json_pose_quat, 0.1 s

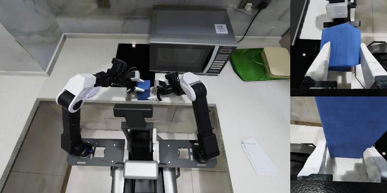R 357 -27 37, -3 94 -35, 100 4 1, 61. L 333 18 161, 12 -81 -57, -99 -4 -15, 49. Camera -147 -36 888, 49 3 -87, 4 -100 -2
{"right": {"position": [0.357, -0.027, 0.037], "rotation": [0.409, -0.569, -0.593, -0.398], "gripper": 0.061}, "left": {"position": [0.333, 0.018, 0.161], "rotation": [0.271, 0.615, -0.638, 0.375], "gripper": 0.049}}

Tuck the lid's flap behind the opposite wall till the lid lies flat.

{"right": {"gripper": 0.050}, "left": {"position": [0.339, 0.019, 0.160], "rotation": [0.258, 0.607, -0.643, 0.389], "gripper": 0.042}}
